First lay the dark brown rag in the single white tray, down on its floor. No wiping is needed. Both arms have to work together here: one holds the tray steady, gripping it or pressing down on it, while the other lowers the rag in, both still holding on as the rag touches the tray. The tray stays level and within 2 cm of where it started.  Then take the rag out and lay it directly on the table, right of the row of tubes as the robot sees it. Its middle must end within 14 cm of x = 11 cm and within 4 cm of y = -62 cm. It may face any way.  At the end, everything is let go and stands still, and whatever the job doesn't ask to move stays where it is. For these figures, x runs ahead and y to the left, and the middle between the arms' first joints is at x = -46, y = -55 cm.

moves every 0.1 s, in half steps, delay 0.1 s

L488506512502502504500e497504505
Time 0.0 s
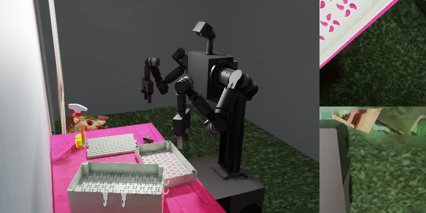C520 R479690796501600499466501594086e501661835 L533679592505600498537500593086e575649583

L454520547510510511500e488512519
L415534588516518519500e478520536
L387540625521524527500e471528550
L375534653524528534500e469530561
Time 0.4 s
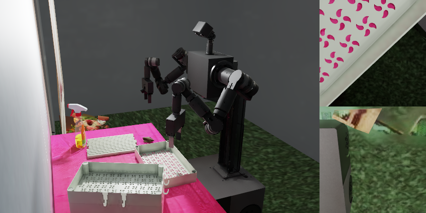C520 R479690796501600499466501594086e501661835 L519684606494600506546497589086e571652588

L374522666526528537500e471530567
L384508668524528538500e472526568
L404494652518524535500e477520564
L430488621515520528500e483514551
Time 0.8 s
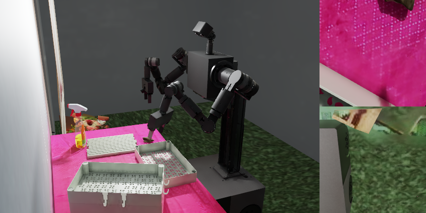C520 R479690796501600499466501594086e501661835 L493687641470592526564499576086e565657601

L459492574511512516500e491508530
L486498527504504505500e498504511
L498500503
hold
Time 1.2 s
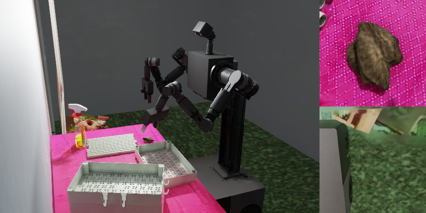C520 R479690796501600499466501594086e501661835 L485685655464587534570501571086e563659608

hold
hold
L495526509e507510507
L485568524e516524517
L486574527e517526518
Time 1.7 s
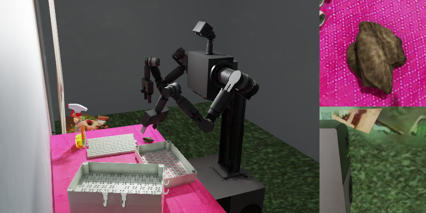C520 R479690796501600499466501594086e501661835 L484690656463587534570502571086e564660609

L494538513e511514509
L499508502
hold
hold
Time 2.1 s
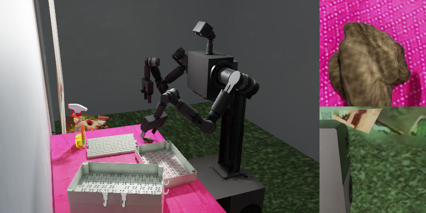C520 R479690796501600499466501594086e501661835 L483698658464587534570501571086e566663611

hold
L500512500
L500524500
L502528501
L502528501
L500520500
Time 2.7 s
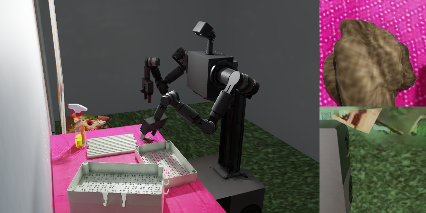C520 R479690796501600499466501594086e501661835 L483702659464586535570501571086e567664611

L500512500
L500512500
L500510500
L500508500
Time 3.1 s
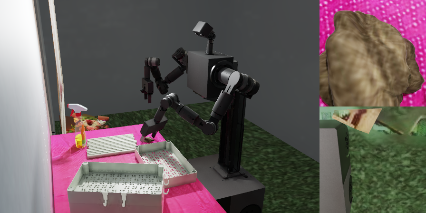C520 R479690796501600499466501594086e501661835 L483705659464586535570501571086e568665611

L500504500500500500495
L500500500500500500495
L501500498500500500494
L500500500500500500494
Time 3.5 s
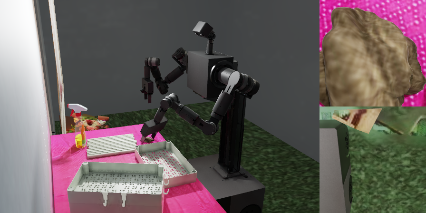C520 R479690796501600499466501594086e501661835 L483705659464587535570501571080e569666611

L500502500500500500494
L500500500500500500494
L500500500500500500494
L500500500500500500494
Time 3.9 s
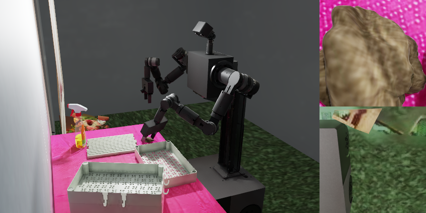C520 R479690796501600499466501594086e501661835 L483706659464587534570501571070e569666611

L500500500500500500494
L500500500500500500494
L500500500500500500494
L500500500500500500494
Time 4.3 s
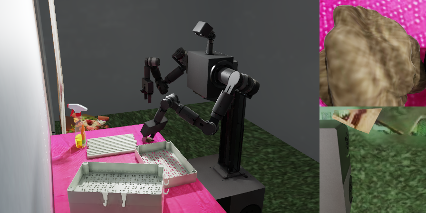C520 R479690796501600499466501594086e501661835 L483706659464587534570501571060e569666611

L500500500500500500494
L500500500500500500494
L500500500500500500494
L500500500500500500494
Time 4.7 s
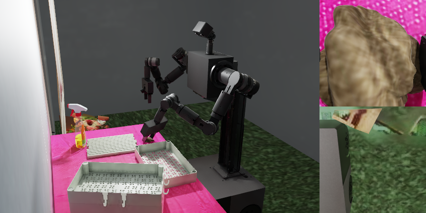C520 R479690796501600499466501594086e501661835 L483706659464587534570501571054e569666611

L500500500500500500495
L500500500500500500495
L500488500500500500507
L500476500
L500472500
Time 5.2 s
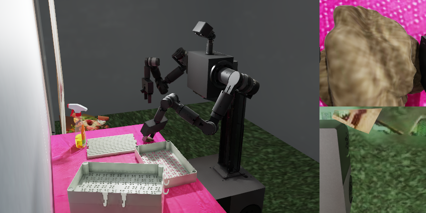C520 R479690796501600499466501594086e501661835 L483704658464587534570502571054e568665611

L500474500
L500474500
L500472500
L498482499
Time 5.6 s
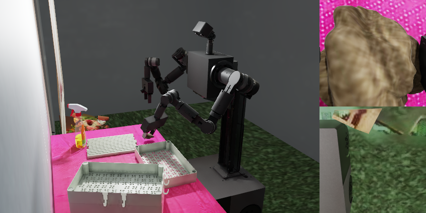C520 R479690796501600499466501594086e501661835 L483699658464587534571502571054e566663611

L498482499
L500476500
L500472500
L500472500
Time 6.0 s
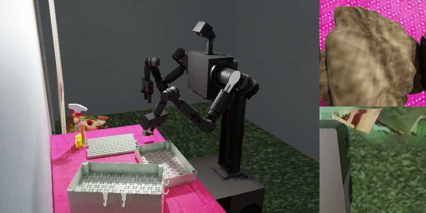C520 R479690796501600499466501594086e501661835 L483694658464587534571502571054e564661611

L500472500
L500472500
L500482500
L499482502
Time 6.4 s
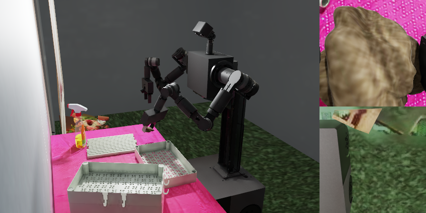C520 R479690796501600499466501594086e501661835 L483688658464587534571502571054e562659610

L500476500
L498472499
L498472499
L500472500
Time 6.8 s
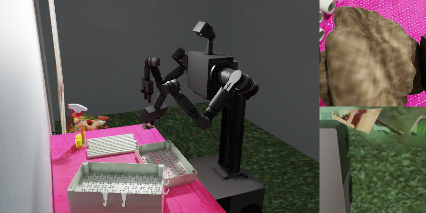C520 R479690796501600499466501594086e501661835 L483683658464587534570502571054e560657610

L500472500
L500482500
L500494500
Le501496491
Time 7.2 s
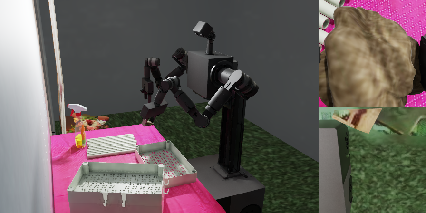C520 R479690796501600499466501594086e501661835 L483679658464587534570502571054e558654610

Le501496491
hold
hold
hold
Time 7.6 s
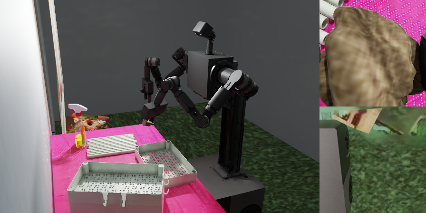C520 R479690796501600499466501594086e501661835 L483679658464587534570501571054e558654609

L502506485e507504493
L509522444500498496500e521510473
L519538394503498492500e538512450
L530544356503500492500e555514433
L544542334e568510424
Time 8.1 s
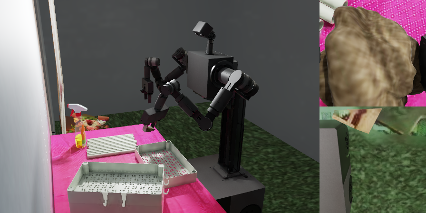C520 R479690796501600499466501594086e501661835 L486683642466587535570499571054e564656602

L553530326e576506422
L558514334501498503500e575498431
L554502355499498506500e569494442
L544494391499498506500e553490455
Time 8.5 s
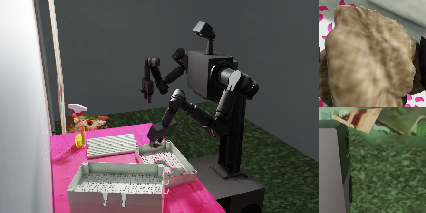C520 R479690796501600499466501594086e501661835 L497689606466587535570499571054e579657587

L528494435e532492475
L510498476e512498491
L502500497
hold
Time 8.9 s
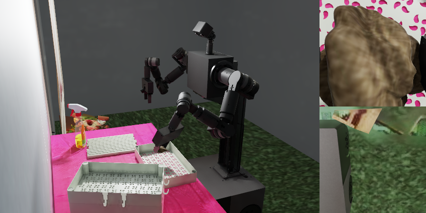C520 R479690796501600499466501594086e501661835 L502688594463587534570501572054e585655581

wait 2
R499500494e499500497
R494504482497502501500e497500493
R488508467493502503500e496500491
R482510449492502505500e494500482
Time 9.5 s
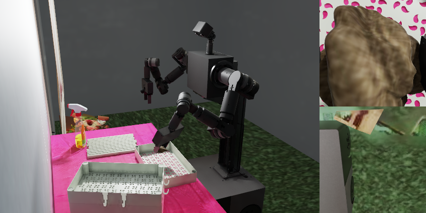C520 R479690794501600498467502594086e501661834 L502688594463587534570501572054e585655581

R477514434492504505500e490500475
R472516419489506507500e490498470
R468516407486504510500e489498468
R464516395485504512500e486496461
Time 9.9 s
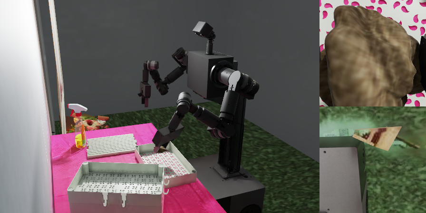C520 R473694778496599490469508595086e499661829 L502688594463587534570501572054e585655581

R462516383484504514500e485494456
R460514374483502516500e486494451
R459512369484500518500e488492448
R461506361482500522500e490492444
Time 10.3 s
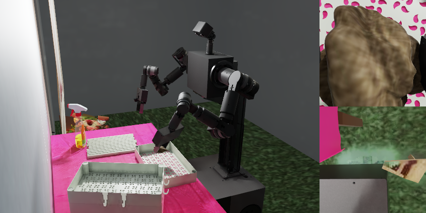C520 R464697752484596479470516594086e497660819 L502688594463587534570501572054e585655581

R466502354481496523500e491490445
R470496350480492525500e492488444
R477488347478490529500e495488443
R488482344477486530500e498486442
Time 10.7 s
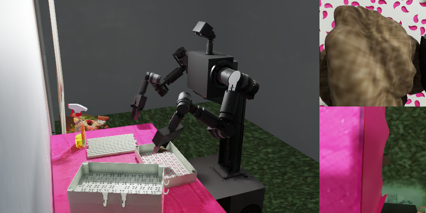C520 R457698720468588464464524590086e495658807 L502688594463587534570501572054e585655581

R500476345477480530500e499484441
R516470345477476530500e502482440
R530466349478474531500e505480439
R545464354479470530500e506480440
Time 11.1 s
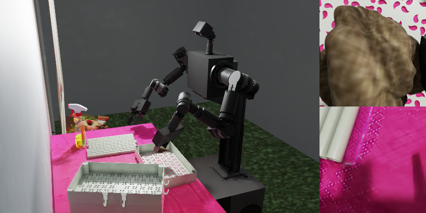C520 R458692686457570444445529578086e495654794 L502688594463587534570501572054e585655581

R563464360480466528500e510480442
R577466371482462529500e512480446
R589470383485460528500e513480449
R596478397487462525500e513480452
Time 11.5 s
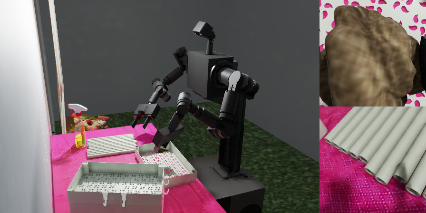C520 R472685656461551424421523556086e497650782 L502688594463587534570501572054e585655581

R601486412491462523500e516480456
R604492428494460522500e515482460
R600500442496462518500e514484466
R591506455499468516500e514486469
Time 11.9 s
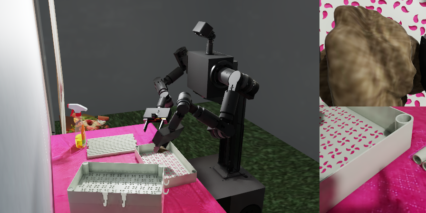C520 R493683638478541411405512529086e500646773 L502688594463587534570501572054e585655581

R582508466500472514500e514488473
R569510477500474512500e511490479
R554512484499480509500e508492486
R540510489500486507500e507494488
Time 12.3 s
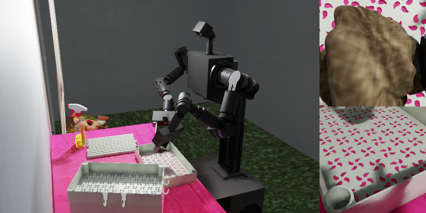C520 R510685631493539408400502508086e503643768 L502688594463587534570501572054e585655581

R522506495501492506500e504496493
R507502500e501500498
hold
hold
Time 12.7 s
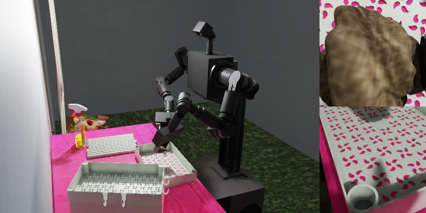C520 R514686630497539408400499503086e504643767 L502688594463587534570501572054e585655581

hold
hold
R499504497500500500460 L500510500
R500510496500500500460 L500518500
R502512497500500500460 L500522500
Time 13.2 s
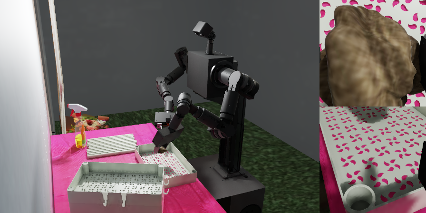C520 R513686630496539408400499504054e504643766 L502689594464587534570501572054e586656582

R502510497500500500466 L500522500
R502510497500500500484 L500522500
R502512497 L500522500
R501508498 L500512500
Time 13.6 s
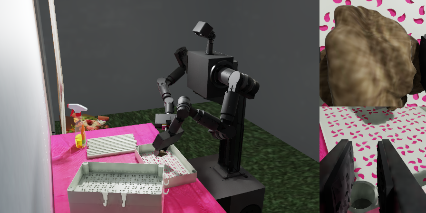C520 R513689629496539408400499504012e506645766 L502694594464587534570501572054e587658583

R501506498 L500512500
R500508496 L500516500
R501508498 L500514500
R503506499 L500512500
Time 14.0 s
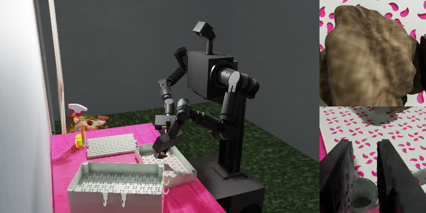C520 R513690629496539408400499504012e508647766 L502697594464587534570501572054e588659583

R500506500 L500514500
R500506500 L500514500
R501504498 L500508500
R503504499 L500508500
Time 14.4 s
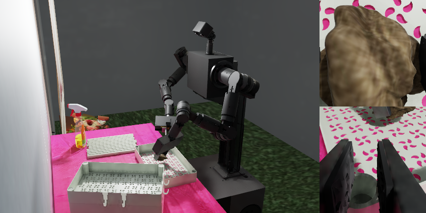C520 R513692629496539408400499504012e509648766 L502699594464587534570501572054e589660584

R500504500 L500510500
R500504500 L500510500
L500508500
R500502500 L500506500
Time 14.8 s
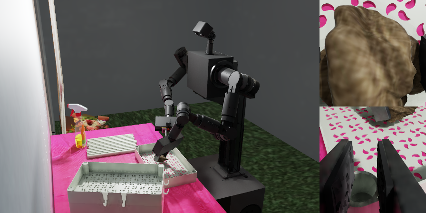C520 R513692628496539408400499504012e510648766 L502701594464587534570501572054e589660584

R500504500 L500504500
R502504501 L500504500
R500504500 L500506500
R500504500 L500506500
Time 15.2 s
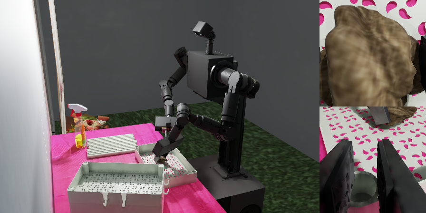C520 R513692628496539408400499504012e510649766 L502702594464587534570501572054e589661584

R502506501 L500504500
R502504501 L500504500
L500504500
L500506500
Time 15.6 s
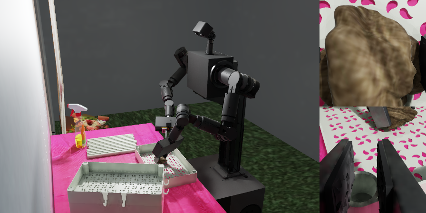C520 R514692628496539408400499504012e511649766 L502703594464587534570501572054e590661585

L500506500
hold
L500502500
L500504500
